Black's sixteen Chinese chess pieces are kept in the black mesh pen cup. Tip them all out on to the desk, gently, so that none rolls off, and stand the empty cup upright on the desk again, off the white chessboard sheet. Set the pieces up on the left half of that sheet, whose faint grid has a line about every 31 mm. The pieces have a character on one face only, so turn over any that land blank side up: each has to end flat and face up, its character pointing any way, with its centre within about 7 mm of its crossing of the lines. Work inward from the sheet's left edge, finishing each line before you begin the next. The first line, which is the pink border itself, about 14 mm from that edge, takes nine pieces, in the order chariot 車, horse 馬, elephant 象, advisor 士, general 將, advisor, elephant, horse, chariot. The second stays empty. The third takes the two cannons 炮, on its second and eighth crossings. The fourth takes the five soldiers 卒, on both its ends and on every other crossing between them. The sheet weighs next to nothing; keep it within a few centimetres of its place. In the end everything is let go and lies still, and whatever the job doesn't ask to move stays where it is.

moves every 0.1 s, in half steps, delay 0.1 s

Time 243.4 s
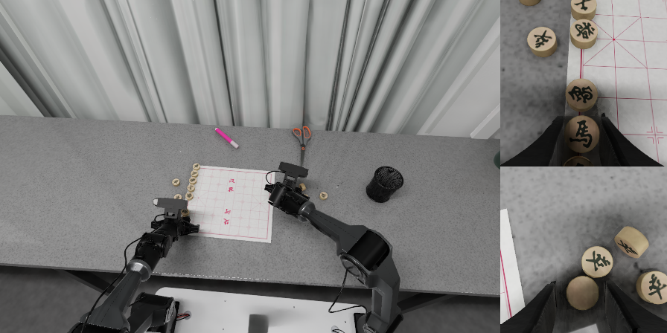C556 R533723374517583553594502467036 L446724350508576564599499489025

R500520498
R500520498
R500520498
R500516498
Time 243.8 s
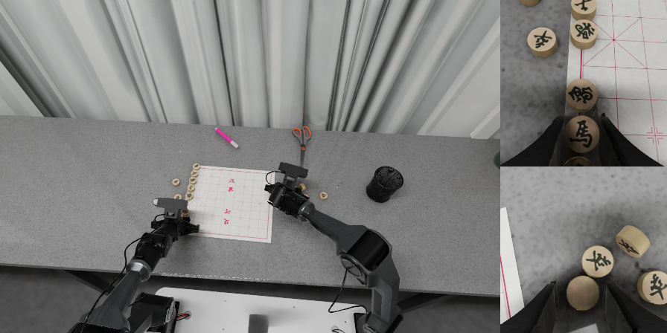C556 R533724374517584552595501467036 L446724350508576564599499489025

R500510498
R500504500
hold
hold
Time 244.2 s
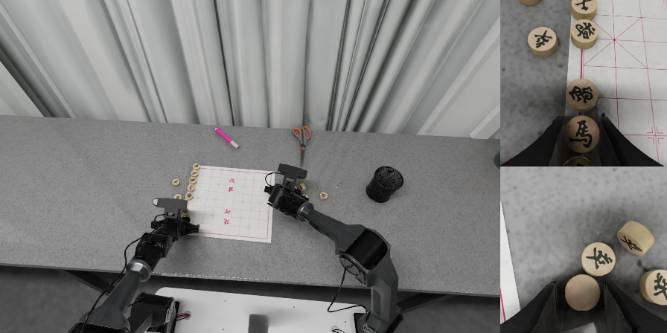C556 R533725374517584551595500468036 L446724350508576564599499489025

R500500500500500500482 L500500500500500502514
R500500500500500500482 L500500500500500502513
R500500500500500500491 L500500500500500500507
R500500500500500500494
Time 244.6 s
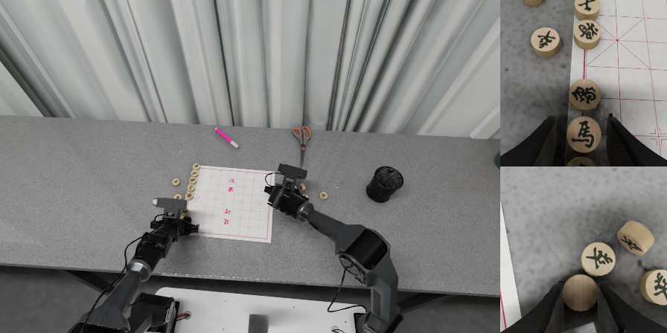C556 R533725374517584551595500468025 L445724350507576564600500490036

R500500500500500500494
R500500500500500500494
R500478500500500500504 L500466500
R500454500 L500432498
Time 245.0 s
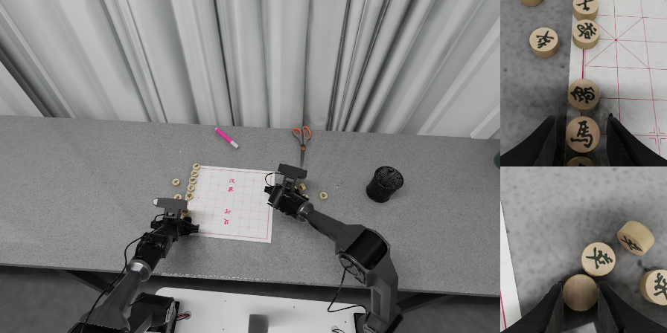C556 R533725374517584551595500468025 L445723350507576564599500489036

R502448498 L500438498
R502452496 L500462496
R502458496 L500486496
R500462498 L498490496
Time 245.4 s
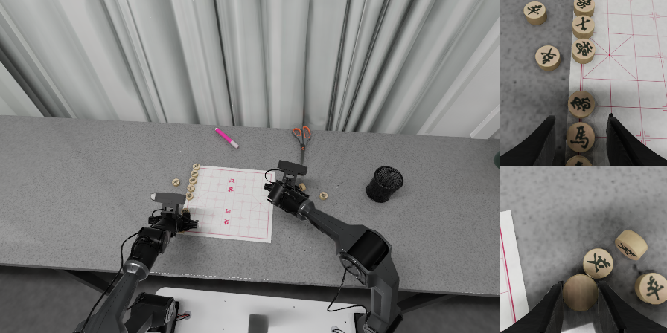C556 R533721375517584551595500468025 L446717350507577564599500489036

R500464498 L498490498
R500464498 L500490498
R500464496 L500490500
R500470496 L500494500
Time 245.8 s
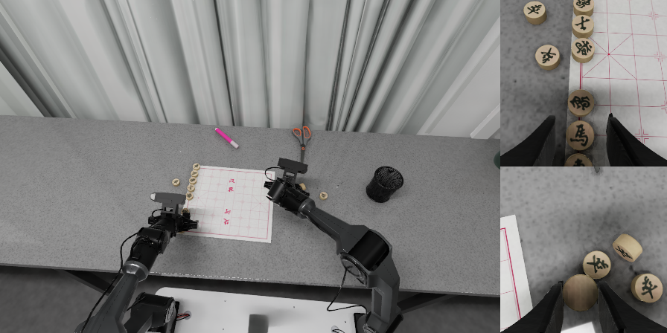C556 R533718375518584551595499468025 L446716350507577564599500489036

R500474498
R500478498
R500480498
R500480498
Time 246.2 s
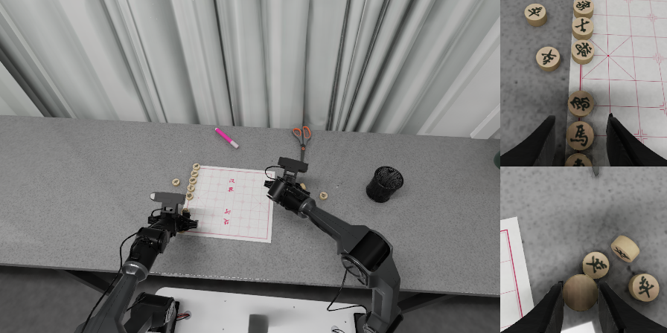C556 R533717375518584551595499468025 L446715350507576564599500489036

R500480498
R500484498
R500490500
hold
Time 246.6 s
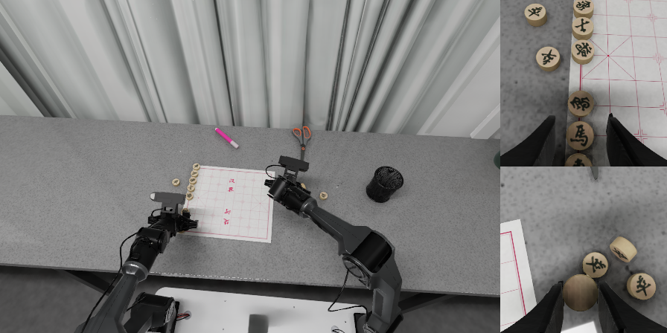C556 R533715374517584552595501468025 L446715350507576564599500489036

hold
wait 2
R484504503504494508500 L510498497493492488505
R470506506507488518500 L520498497488486475505
R458510507509484523500 L530498494482480465500
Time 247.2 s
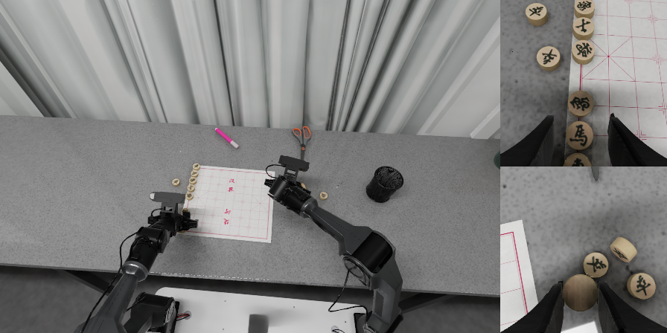C556 R532714374515584552595502469025 L446715350508577564600497492040

R450514507510482527500 L538502494480480461500
R450514507510482529500 L540506494475480459500
R450510505512482529500 L544506493473480460500
R450506505512484531500 L546504493473482460500
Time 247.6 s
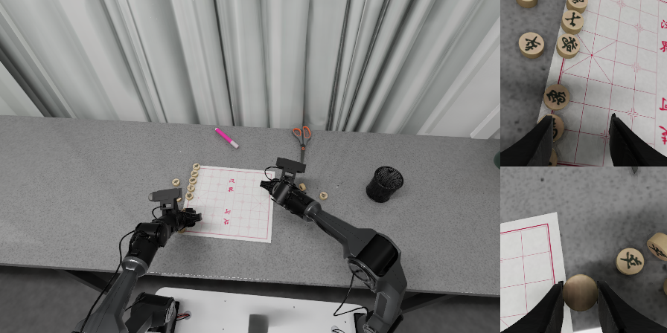C556 R525716375499582557596516479025 L451713349517580558597476504041

R450504503512484533500 L548502493471482458500
R448500501510486535500 L552502491471482458500
R450498499510486535500 L554500491471484458500
R450494499510486537500 L556496491469484458500
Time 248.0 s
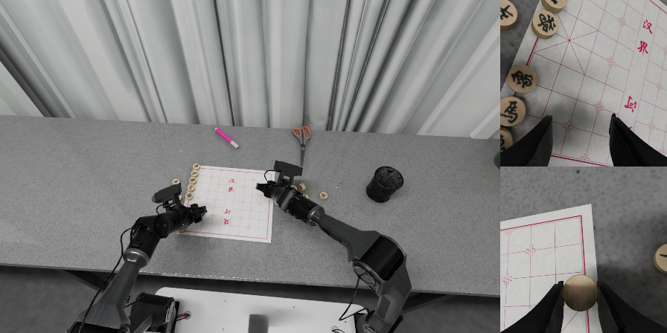C556 R519717375482577561594531488025 L458712349529581550589457518041

R450490497512486537500 L558494490469486458500
R450486495512486539500 L560490490467488456500
R451482493512486539500 L562488490467488456500
R453476491513488541500 L564484490467490454500
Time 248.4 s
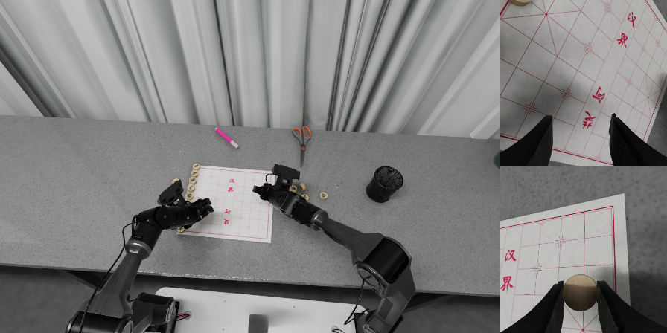C556 R513717373467571563589545497025 L466710349542580543576443532041

R455472491513488543500 L563480488465490454500
R453464487513486549500 L565476488465492454500
R451456483517484553500 L565472488465492454500
R457450481515486555500 L566468490465494452500
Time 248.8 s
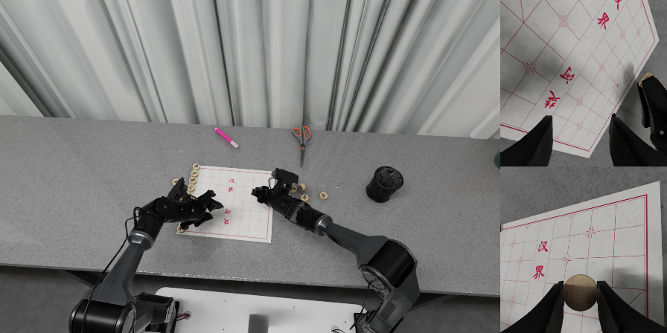C556 R507715371451560563580559506025 L474706350556575535559434546041

R463446480515488555500 L568464490463496450500
R471444480515492555500 L568460490463498450500
R477440479517492555500 L568456490463498450500
R485434481517494555500 L566450490463500448500
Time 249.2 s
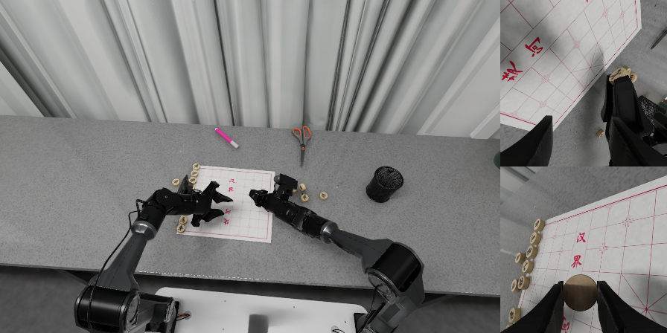C556 R503711366435544562565574515025 L482702352569567529542431559041

R489430481519494555500 L564446490463500448500
R499426480519496555500 L562440490463502446500
R505424480519498557500 L560436492463504446500
R515422479519500557500 L558434494463504444500
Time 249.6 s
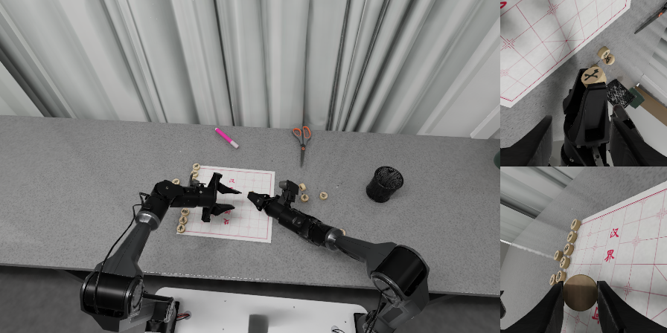C556 R502705361425525561548584524025 L490696354580555523524435572041

R521420479520500559500 L554432497465506444500
R523428485517502551500 L547446489473506456500
R524436493515504543500 L539460484482508467500
R522446497512504535500 L535470478489510477500
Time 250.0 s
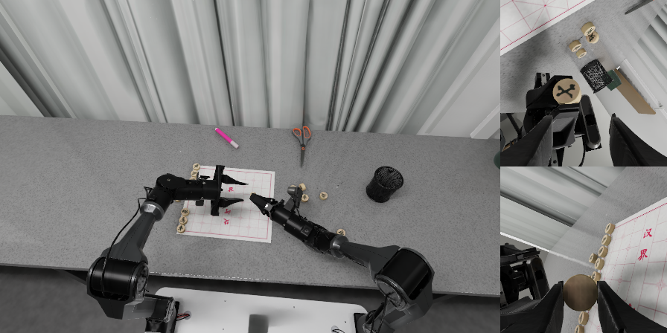C556 R503699357421506561530590531025 L495692357588543519511442581041

R522452501512506531500 L535472476493510480500
R522454501510506531500 L533472476493510480500
R522454501510506531500 L533472478495508480500
R522456503510506529500 L531472478495508480500
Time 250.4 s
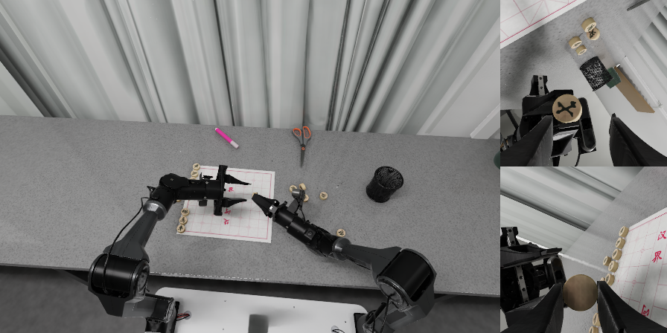C556 R504696355420499560523591533025 L498692357589542518510443581041

R520462505510506525500 L527472478495508482500
R517466509507506522500 L523472477495510482500
R517468511505506520500 L521472477495510482500
R515470511505506520500 L519470475495510482500
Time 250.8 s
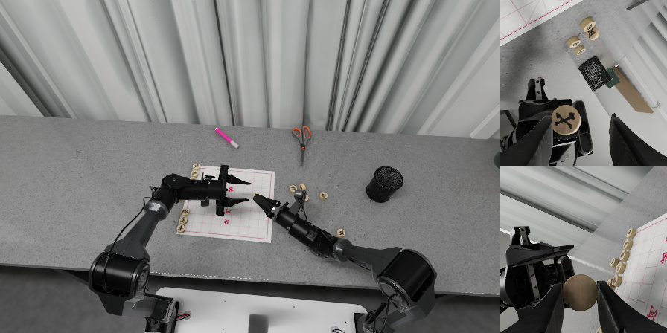C556 R505694354420495560520592535025 L499692358589542519510443582041

R515470509505506520500 L519470475495510482500
R510474507505506516500 L517472475495510484500
R508482506505504512500 L513480479495508488500
R504488502504502508500 L507488486498506492500
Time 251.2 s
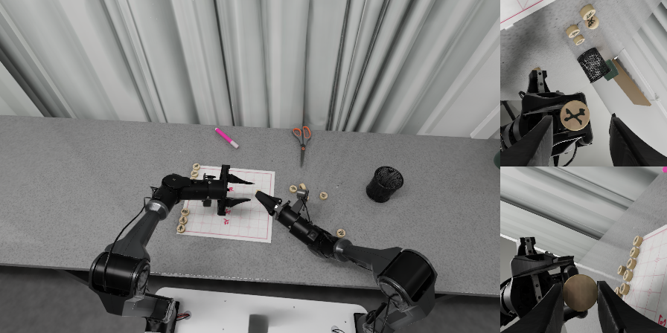C556 R507692355422490562516592535025 L500690356591537516508444582041

R500494500 L504492492
L502498494
R498506500
R498506500
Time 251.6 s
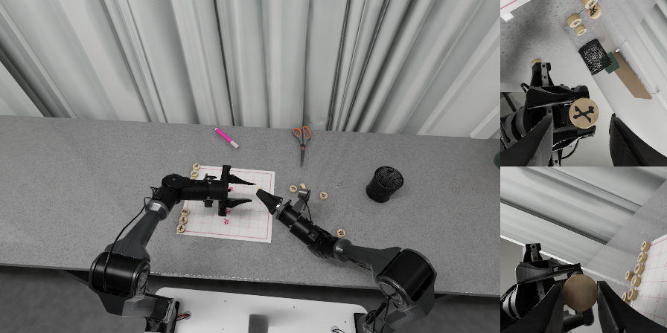C556 R507690355423486562513592537025 L501689355593535514509444583041

hold
hold
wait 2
L514502503
L539512508
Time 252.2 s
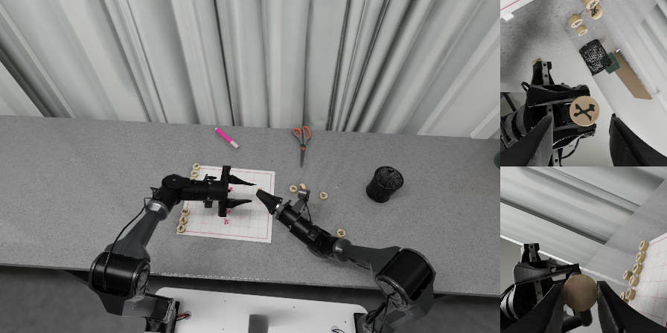C556 R507690356423486562513592537025 L502689355593535514509445583041

L549516511
L533516518
L513510519
L503504518
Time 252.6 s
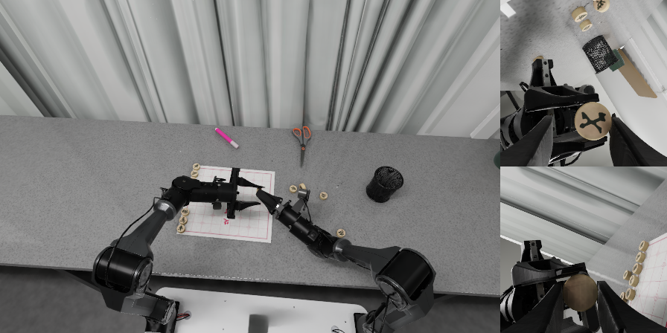C556 R507690356423486562513592537025 L508691354593535512510445583041

L501502514
L501502514
L499502514
L499502510
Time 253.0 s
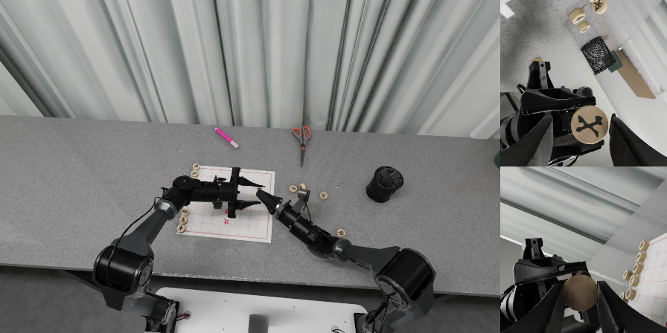C556 R507690356423486562513592537025 L508691355593535513509445583041

L498502506
L498502504
hold
hold
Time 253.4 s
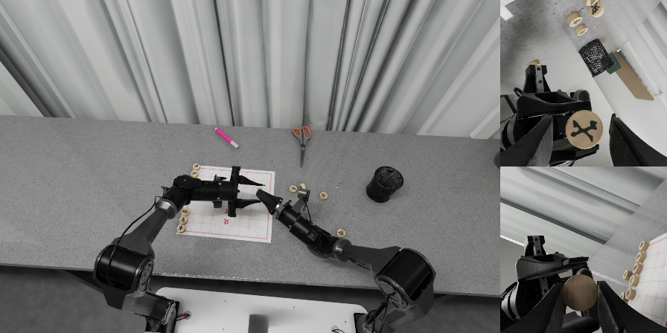C556 R507690356423486562513592537025 L508691356593535514509444583041

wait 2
L500500500500500502477
L500500500500500502477
L500500500500500500489
L500502498500500500494
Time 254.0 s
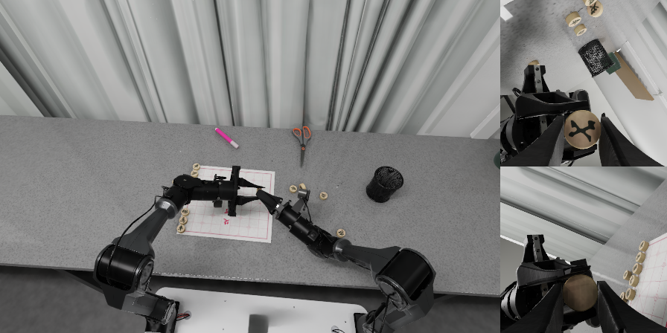C556 R507690356423486562513592537025 L508691356593535514509444582025

L500502498500500500494
L500502498500500500494
L500502498500500500504
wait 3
R500500500500500500514
R500500500500500500512
R500500500500500500507
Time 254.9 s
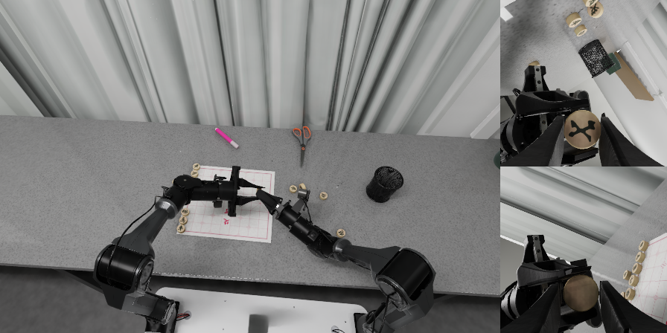C556 R507690356423486562513592537032 L508691356592535514509444582025

hold
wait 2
R509502491 L490494499
R519504485 L478490497
R538482496506508496500 L470502498509502509500
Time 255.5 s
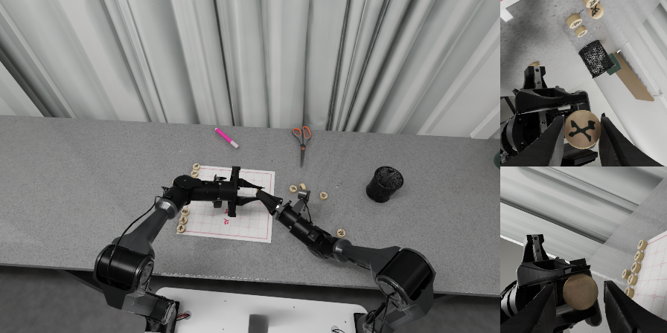C556 R507692355423487562514592536036 L507691356592535514508444582025

R555452511514514495500 L468516496517506517500
R549450515516514495500 L476520495517508517500
R555460521513518489500 L476524497519508521500
R566466524513524485500 L472528500521508523500
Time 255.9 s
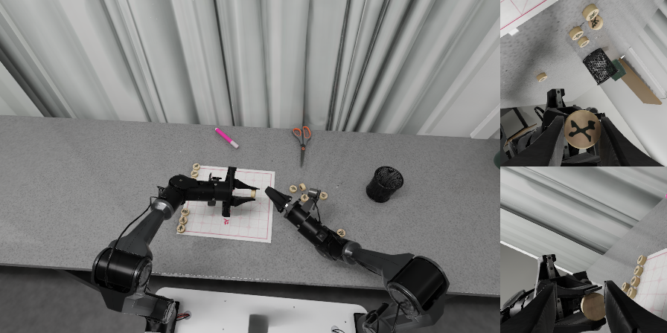C556 R514686356427484566517590540036 L504693356590541515514439578025

R555476521509520485500 L474522502519506519500
R561478522509522483500 L470526506521506521500
R572478526509526481500 L466528508524506525500
R561484522507522484500 L468524508521504523500
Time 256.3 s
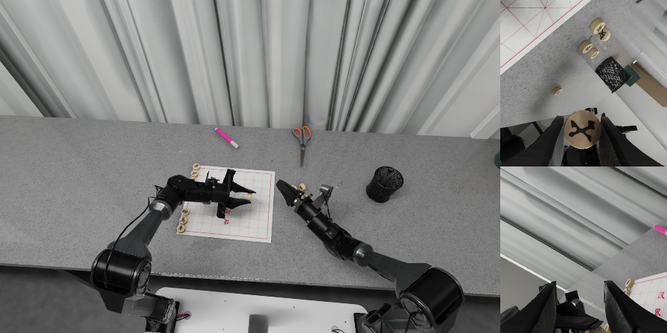C556 R524681359433485573529585544036 L500697356587548515525434571025

R567486520505524484500 L466526508521504523500
R575488521505528482500 L463528510524506525500
R565492518503524484500 L467524512521504523500
R571494518503524482500 L465526512522506525500
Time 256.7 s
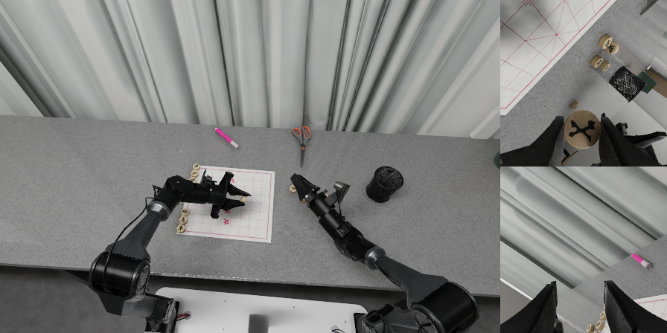C556 R534677362442487580542579544036 L496700356582555516535430562025

R579496517501528478500 L461528512524506527500
R565498514501522480500 L465524512521506523500
R569502510499524478500 L461524514522506525500
R579504509497526478500 L457526515524506527500
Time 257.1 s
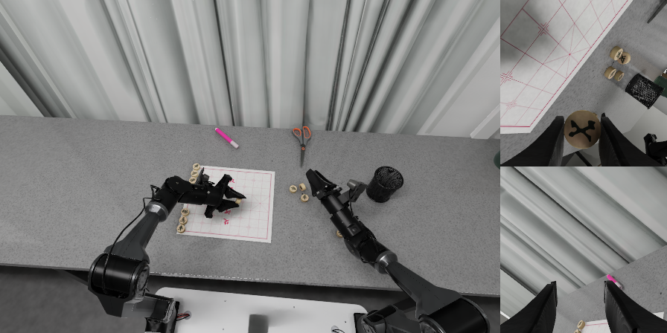C556 R545675364451490587555573540036 L492704356577562518546428553025

R565506508497522480500 L461522514522504525500
R571510508495524478500 L457522517522506527500
R578514505495528476500 L453524517524508529500
R566514504493524480500 L459520517522506525500
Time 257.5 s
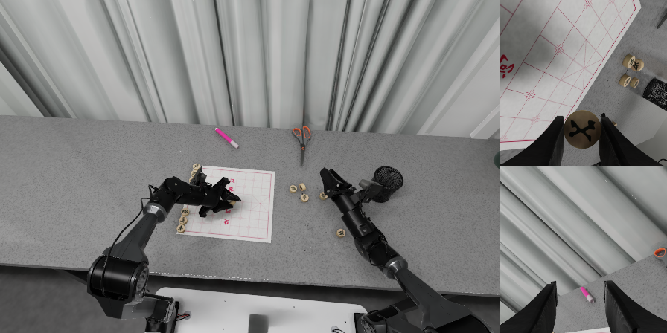C556 R557674365462494592568566532036 L487707357571568520556429543025

R570518502491524479500 L457520519524508527500
R578520499489526477500 L451522519524508529500
R566520500491522481500 L455520519522506525500
R570526498487522479500 L453520519522508527500
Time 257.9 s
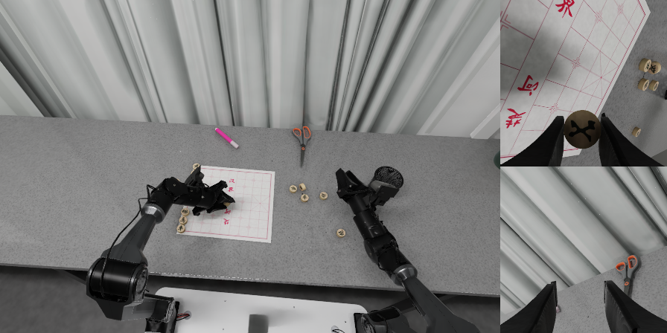C556 R568675364474500597579558521036 L483709357565573522566432532025

R578530493485524477500 L449520521524510531500
R564528494487522481500 L455518521522508527500
R564532490483520477500 L451516521524508529500
R571536488481522477500 L445518521524510531500
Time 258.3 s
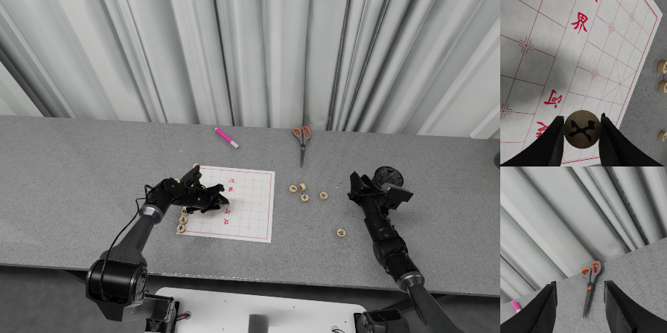C556 R579677362486507599586550508036 L478712358558578523575437522025

R564534490483520483500 L451514521522508529500
R563540486479520479500 L449514523522508531500
R569544482477522477500 L445514523524510533500
R559540484479518483500 L449512523522508529500
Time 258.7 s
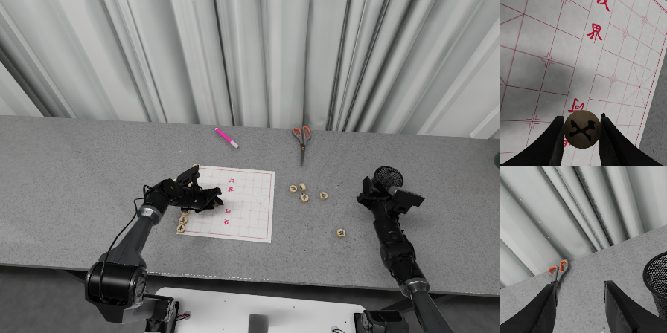C556 R589681360499515599592540495036 L473714358551582526583445512025

R559546480475518483500 L447512523524510529500
R565550476473520484500 L443512525524512533500
R553546479475516485500 L447508525522510529500
R555550475471516484500 L445508525522510531500
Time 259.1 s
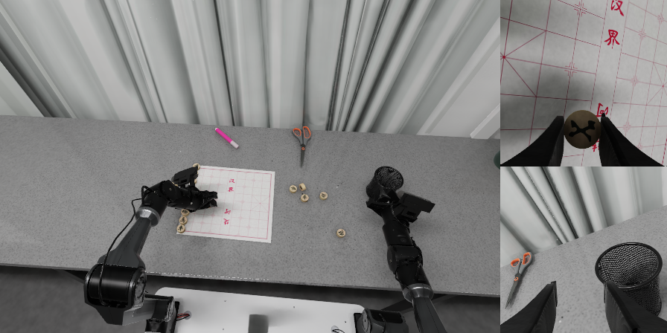C556 R599686355511525596593531482036 L468715359544585528589454501025

R558556468467516484500 L443506525524510533500
R554552471469516486500 L447506525522510531500
R554558467467514488500 L442504528524512533500
R556564461465516488500 L436504528524514537500
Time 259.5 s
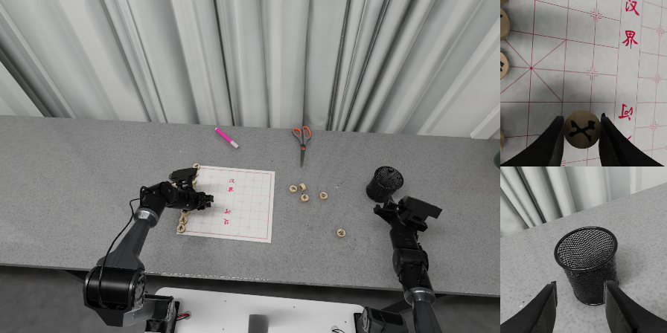C556 R607691350521536591593520471036 L463716359536588531593465491025

R542554469471512492500 L446502527522510531500
R536554470470510496500 L446500527522512531500
R534552470470510498500 L448498527522512531500
R534554468470510498500 L446498527522512531500
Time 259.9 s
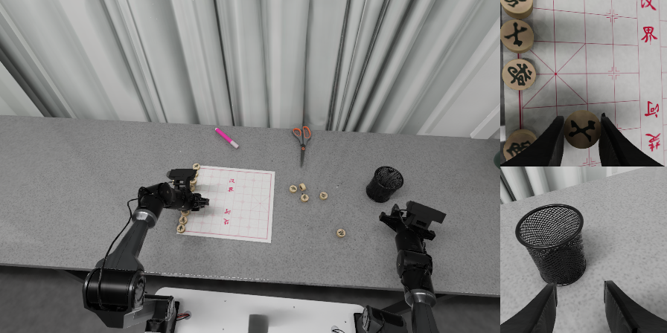C556 R614697345528546584593510463036 L457717360529590533595476482025

R525542476478508499500 L456498527518506525500
R519542479480506501500 L458496527517506523500
R517540481480506503500 L460496527517506523500
R517542481478506503500 L460494528517506523500
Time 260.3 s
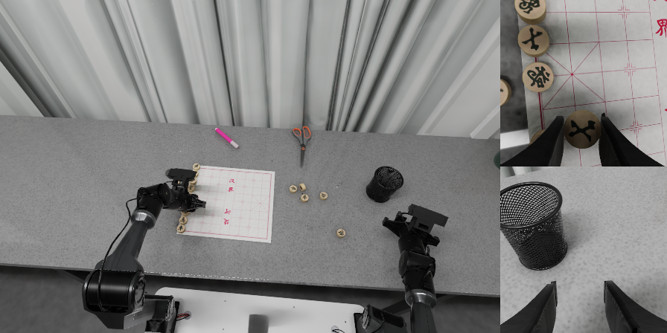C556 R617701341532553579592504460036 L454718360524591535596484475025

R515540483480506505500 L462494526517504521500
R513540485482506505500 L464494526517504519500
R513540485482504505500 L466492528517504519500
R513540485482506505500 L466492528517504519500
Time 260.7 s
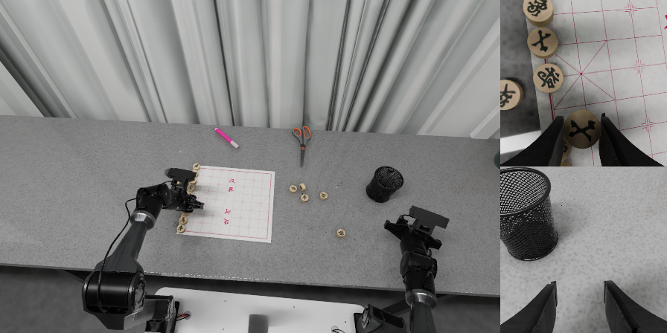C556 R619704339533556576591502459036 L452718361521591536595489472025

R511542485480506505500 L464492528517504519500
R509540487482506507500 L468492526517502517500
R508536492484504507500 L470492526515500515500
R508534494486504507500 L474492526515500513500
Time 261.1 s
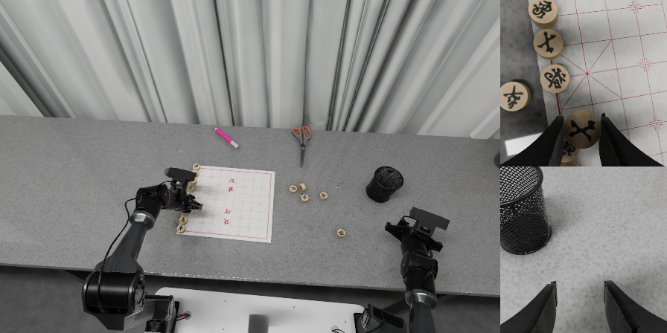C556 R620705338534558574591500458036 L451718361519591536595493469025

R506532494486502507500 L474492526515500511500
R506532494486504507500 L474492526515500511500
R504532494486504507500 L476492526515498511500
R504524496490502505500 L481492523511498509500
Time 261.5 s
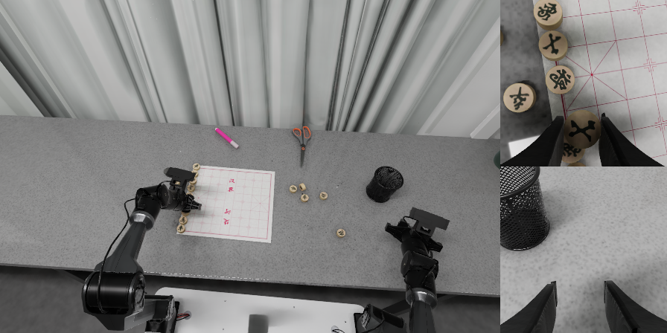C556 R620707338534561572590500457036 L449718362517591538595495469025

R502512498 L487494515508498506500
R500506500 L492496508
L496498506
hold
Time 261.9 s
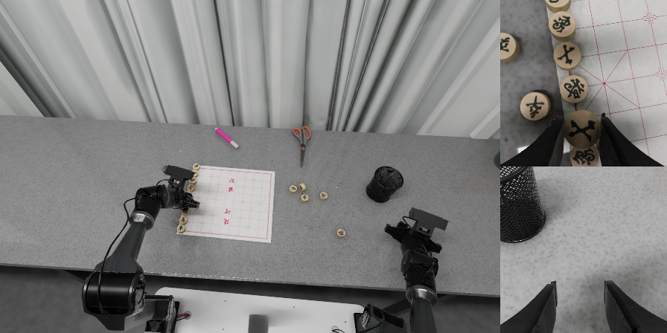C556 R620709337533563570590500457036 L447717364514590542595499469025

hold
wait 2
L500512500
L500522500
L500524500
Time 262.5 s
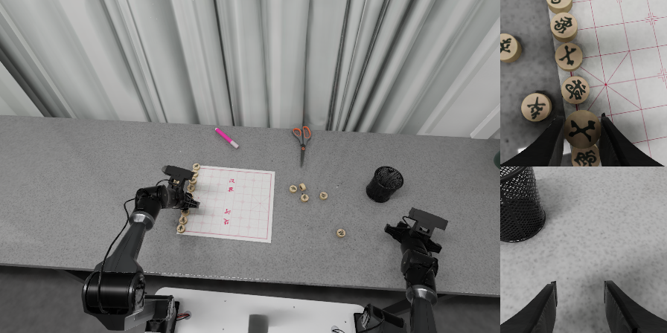C556 R620709337533564570590500457036 L447718364514589543595500469025

L500524502
L502524502
L502526502
L504520502
